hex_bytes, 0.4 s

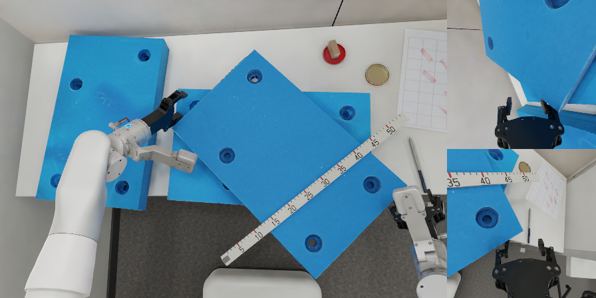R 346 755 22, 20 71 68, 85 -47 25, 61. L -195 748 260, 44 65 62, -36 76 -54, 62. Camera 894, -11 98 19, 99 11 0

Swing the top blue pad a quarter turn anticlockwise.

9537B68D88208317991EF74688A77D8137A67631F1
